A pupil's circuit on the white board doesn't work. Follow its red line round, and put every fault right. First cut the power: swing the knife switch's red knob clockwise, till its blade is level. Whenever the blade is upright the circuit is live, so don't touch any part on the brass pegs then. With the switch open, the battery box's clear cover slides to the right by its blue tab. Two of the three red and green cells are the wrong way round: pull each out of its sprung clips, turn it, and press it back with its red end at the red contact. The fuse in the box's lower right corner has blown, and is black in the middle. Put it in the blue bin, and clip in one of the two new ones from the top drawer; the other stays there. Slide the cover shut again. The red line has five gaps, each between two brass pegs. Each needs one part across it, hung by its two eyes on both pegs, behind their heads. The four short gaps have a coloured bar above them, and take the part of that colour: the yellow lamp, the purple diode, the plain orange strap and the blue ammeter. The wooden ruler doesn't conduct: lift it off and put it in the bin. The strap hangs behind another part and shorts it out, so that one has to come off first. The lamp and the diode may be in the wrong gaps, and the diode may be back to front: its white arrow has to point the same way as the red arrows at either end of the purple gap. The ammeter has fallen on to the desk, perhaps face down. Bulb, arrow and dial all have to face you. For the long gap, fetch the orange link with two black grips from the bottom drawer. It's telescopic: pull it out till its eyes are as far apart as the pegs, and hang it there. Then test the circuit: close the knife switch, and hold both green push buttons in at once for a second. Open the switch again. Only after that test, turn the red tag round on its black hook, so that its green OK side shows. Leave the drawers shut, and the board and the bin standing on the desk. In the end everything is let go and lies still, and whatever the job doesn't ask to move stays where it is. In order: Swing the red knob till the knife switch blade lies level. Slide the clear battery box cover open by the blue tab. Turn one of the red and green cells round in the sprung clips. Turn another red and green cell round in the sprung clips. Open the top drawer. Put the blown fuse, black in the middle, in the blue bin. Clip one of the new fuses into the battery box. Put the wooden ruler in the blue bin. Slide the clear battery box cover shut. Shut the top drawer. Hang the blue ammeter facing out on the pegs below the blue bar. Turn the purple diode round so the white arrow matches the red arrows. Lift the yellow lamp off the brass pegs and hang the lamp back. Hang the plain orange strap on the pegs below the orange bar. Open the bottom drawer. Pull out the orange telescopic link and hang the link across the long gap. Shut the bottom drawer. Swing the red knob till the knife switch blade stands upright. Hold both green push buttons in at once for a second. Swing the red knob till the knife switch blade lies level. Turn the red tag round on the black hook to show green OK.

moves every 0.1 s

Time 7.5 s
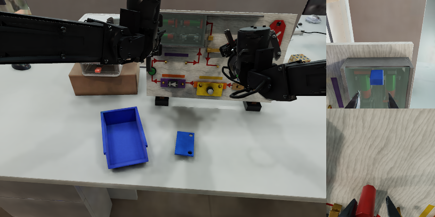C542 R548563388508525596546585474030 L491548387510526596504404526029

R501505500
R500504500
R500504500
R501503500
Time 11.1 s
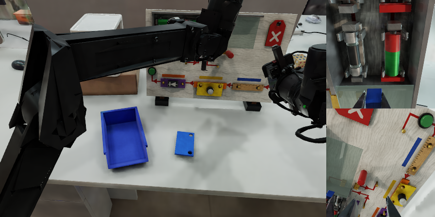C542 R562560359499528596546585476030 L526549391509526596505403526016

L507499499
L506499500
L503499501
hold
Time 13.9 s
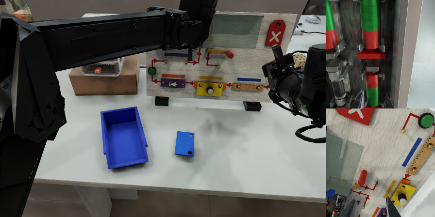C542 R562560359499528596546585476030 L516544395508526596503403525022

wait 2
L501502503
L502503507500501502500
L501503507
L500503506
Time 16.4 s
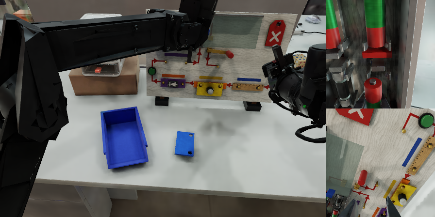C542 R562560359499528596546585476030 L517546395510527596506404527015

L498493490
L497491491
L498492494
L499492497503504520490
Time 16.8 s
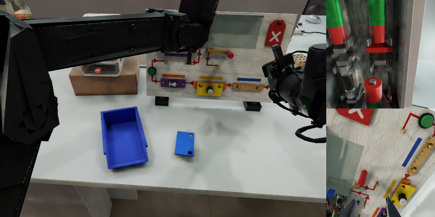C542 R562560359499528596546585476030 L517546392510527596510404526015

L499493499504510542490
L499494499505513556490
L499493500505514559490
L499493500505515560490
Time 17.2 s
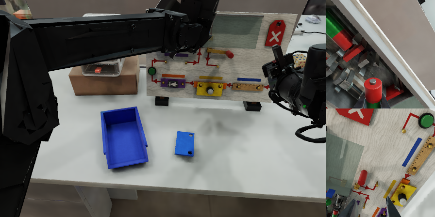C542 R562560359499528596546585476030 L518547392509528596570430514015

L499493500504515561490
L499494500504515561490
L500495500504515561490
L500498500504515561490
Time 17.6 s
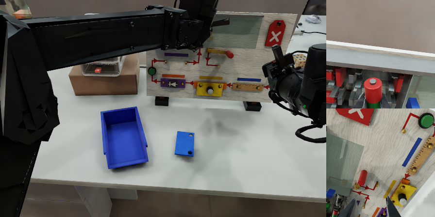C542 R562560359499528596546585476030 L517547391509528596600497492015

L500497500504515561490
L501498500504515561490
L501498500504515561490
L501499500504515562490
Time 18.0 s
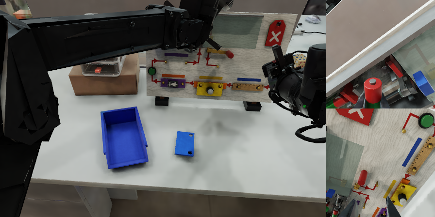C542 R562560359499528596546585476030 L516548391508528596571566475015

L501498500504514561490
L501498500504514561490
L501498500504514561490
L501498502504514538490
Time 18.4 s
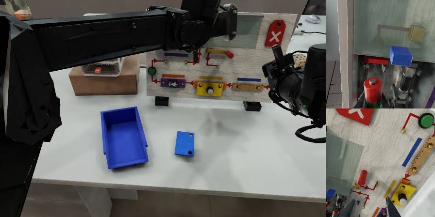C542 R562560359499528596546585476030 L514548391507527596504596473015

L502499504502513514490
L503497505501514500490
L501491506503513495490
L502490503503508495490
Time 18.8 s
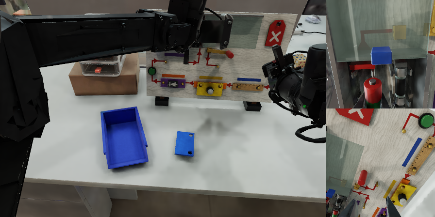C542 R562560359499528596546585476030 L514550393521528594493596473015

L503491501502503497490
L503492499
L502493499
L501494499
L501494500
L501494500
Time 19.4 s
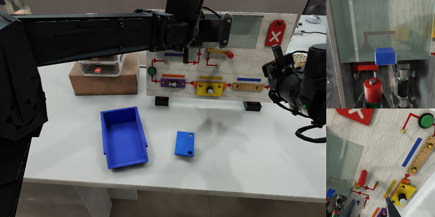C542 R562560359499528596546585476030 L515550393523527593494596474015

L501494500
L500497500
hold
hold
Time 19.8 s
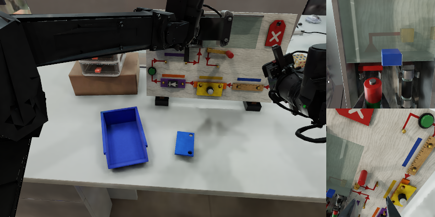C542 R562560359499528596546585476030 L515549393523526594494596474015

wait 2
L499500503
L499500506501498499490
L498501507
L497506508
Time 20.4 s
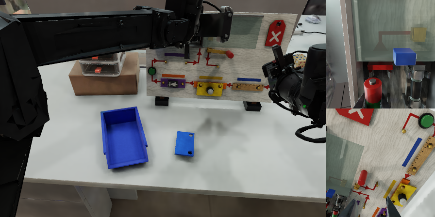C542 R562560359499528596546585476030 L515547394523524594497597476015

L498509509
L500507510
L501506508
L500504507500495502490
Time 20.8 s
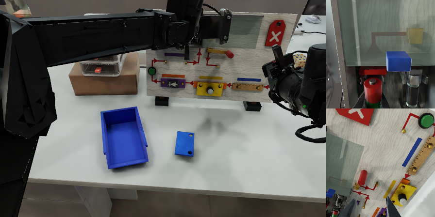C542 R562560359499528596546585476030 L515549397522525594496597475015

L500502507500490503490
L499502507500487504490
L499502505500486503490
L499501504500491502490
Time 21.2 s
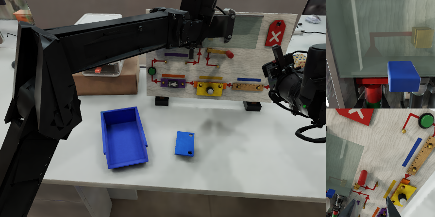C542 R562560359499527596546585476030 L515549399507526596495597475015

L498501502500496501490
L499501502
L499501502
L499501502
L499501502
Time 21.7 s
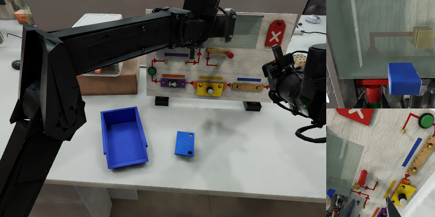C542 R562560359499527596546585476030 L515549398505526596496597474015

hold
hold
hold
hold
